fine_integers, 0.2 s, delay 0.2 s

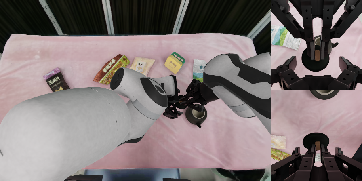R 386 -199 182, -4 50 -86, -100 -7 0, 9. L 384 -179 163, 4 -71 -71, -100 -5 0, 85. Camera 150 -8 862, 37 1 -93, 4 -100 1
38560,-19858,18193,-19969,18639,5404,946,38405,-17901,16284,18129,-17174,7513,8494

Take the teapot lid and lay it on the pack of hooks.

38526,-18610,18765,-19809,18807,5359,44,38417,-17909,16279,18131,-17165,7517,8493
